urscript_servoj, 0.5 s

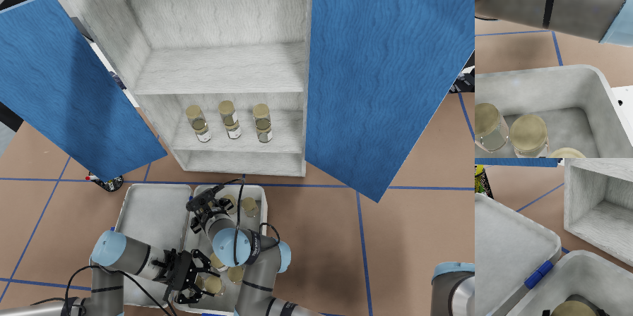R joints 18 -48 79 -41 72 35, 464 82 100, 56 47 -68, 64 -77 0, 47. L joints -18 -113 -96 -149 -113 8, 241 29 96, -12 -65 -75, -98 17 0, 47. Camera 149 -198 923, 51 20 -84, 10 -98 -18
servoj([0.3133, -0.8354, 1.3759, -0.7071, 1.2642, 0.6180]) # right
rq_move(117) # right
servoj([-0.3079, -1.9683, -1.6751, -2.5942, -1.9640, 0.1467]) # left
rq_move(117) # left

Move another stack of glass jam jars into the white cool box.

servoj([0.3062, -0.8273, 1.3163, -0.6528, 1.2612, 0.6138]) # right
rq_move(86) # right
servoj([-0.3010, -1.9790, -1.6181, -2.6498, -1.9574, 0.1442]) # left
rq_move(72) # left
